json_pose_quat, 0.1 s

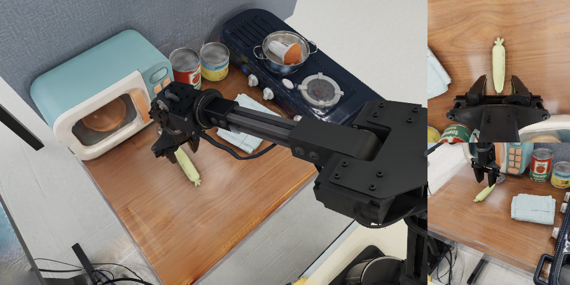R 379 97 51, 1 0 -100, 10 99 0, 39. Camera 154 198 545, 36 -29 -89, -61 -79 1
{"arm": {"position": [0.379, 0.097, 0.051], "rotation": [0.007, 0.050, 0.999, 0.000], "gripper": 0.039}}

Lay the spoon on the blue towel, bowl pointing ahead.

{"arm": {"position": [0.378, 0.097, 0.037], "rotation": [0.008, 0.047, 0.999, 0.001], "gripper": 0.041}}
